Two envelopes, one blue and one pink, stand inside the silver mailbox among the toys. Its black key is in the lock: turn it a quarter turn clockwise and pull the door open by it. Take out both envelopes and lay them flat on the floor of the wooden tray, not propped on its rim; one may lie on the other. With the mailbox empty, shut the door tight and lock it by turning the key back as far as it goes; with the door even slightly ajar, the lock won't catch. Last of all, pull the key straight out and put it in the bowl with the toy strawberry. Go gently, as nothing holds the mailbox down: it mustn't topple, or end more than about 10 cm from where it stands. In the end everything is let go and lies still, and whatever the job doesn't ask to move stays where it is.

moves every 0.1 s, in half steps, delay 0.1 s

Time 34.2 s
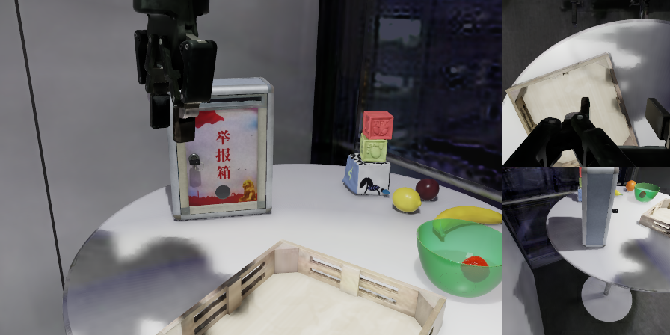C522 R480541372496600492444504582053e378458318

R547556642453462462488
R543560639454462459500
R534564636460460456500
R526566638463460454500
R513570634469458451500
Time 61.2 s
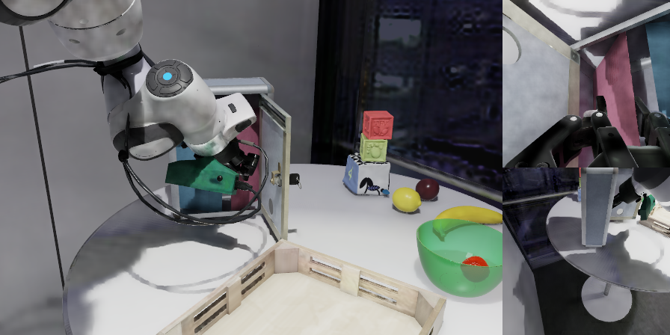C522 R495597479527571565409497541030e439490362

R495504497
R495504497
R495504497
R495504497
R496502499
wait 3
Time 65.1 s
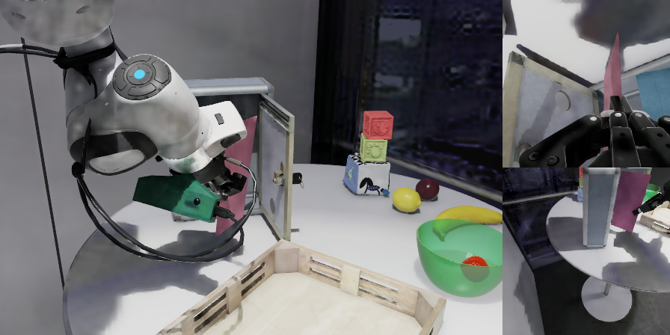C522 R487593443522574564411488545002e440478329

R454466378520526555497
R482460383523526561498
R514452396529526564498
R538440414536526565498
R561430428540526566498
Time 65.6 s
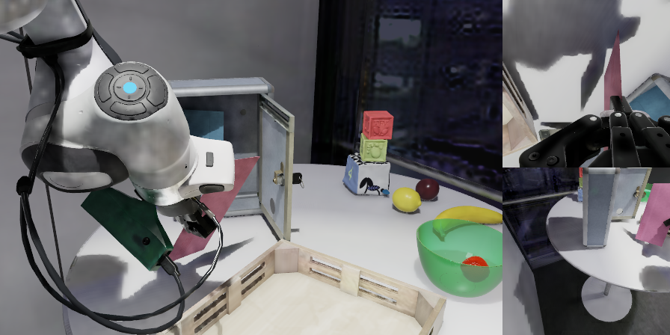C522 R476594416502576565430455556002e431475303

R578424438540528564498
R602418444538530564498
R620420444534530565498
R635426448527532564498
R646430450524532565498
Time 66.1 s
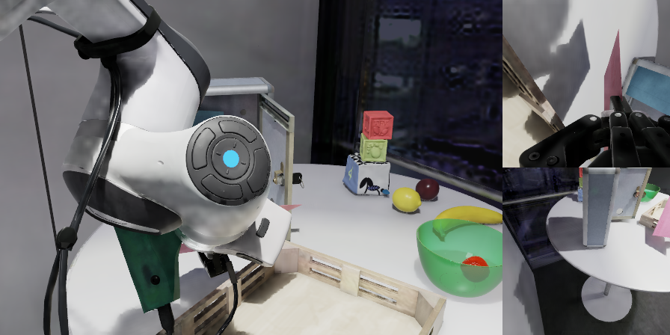C522 R483589398481561577468422554002e426480285

R655436457516534566498
R660442464510536567498
R664456475501536565498
R664468484495536564498
R641494496493530550498
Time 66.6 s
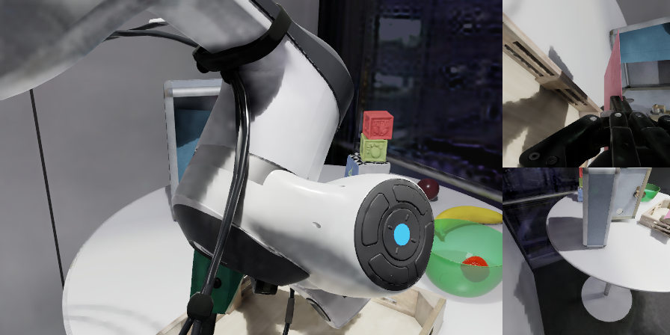C522 R502583387473548583515417553002e432484284

R618514504493526540498
R587516509498518525498
R562512507500512514498
R547502504503508506498
R543498501505506503498
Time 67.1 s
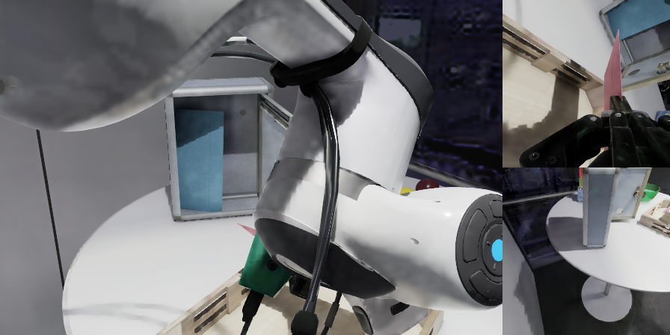C522 R514585387472547584537425555002e441489289

R540496499504506501498
R538498499502506500498
R533500500
R523502502
R513504502
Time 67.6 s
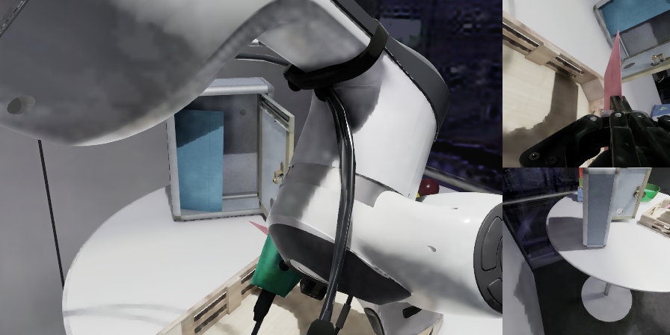C522 R518584387473546585539425553002e442491288

R504504501
hold
hold
hold
hold
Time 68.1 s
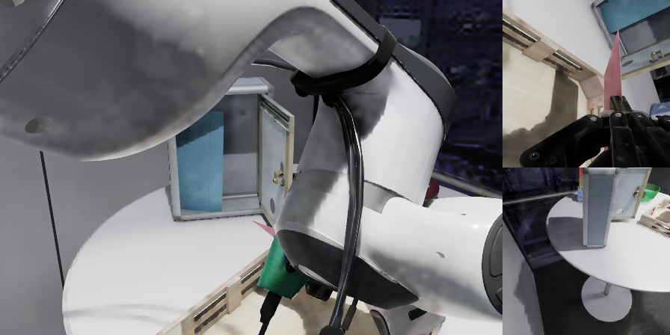C522 R519585387473545585539424553002e443493288

R500522498
R500546500
R500566500500498500498
R501578504
R503576506
R507568505
R507558505506500497498
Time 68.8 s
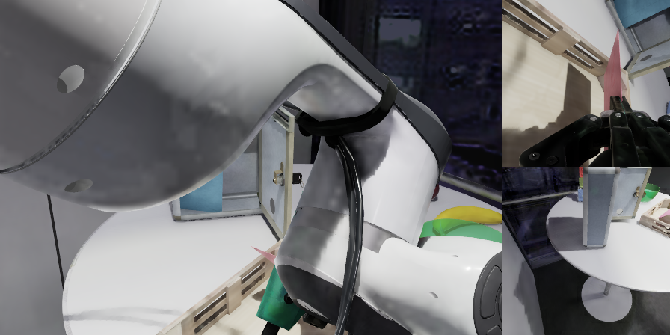C522 R519596387472547584540426554002e447497289

R507550503505500495498
R507532503503498495498
R505518503
R505506503
R503504504
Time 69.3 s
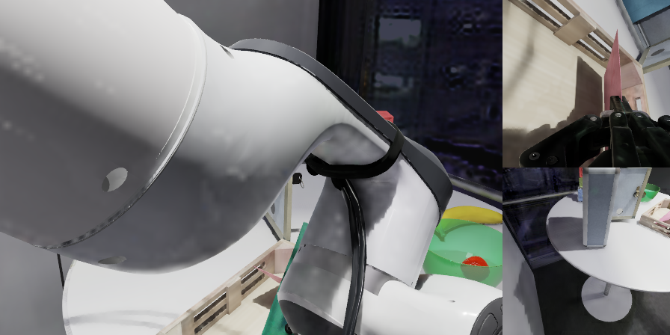C522 R519603387472546584540426554002e450502288

R502504502
R500504502
R500504500
hold
R500502500502500500540
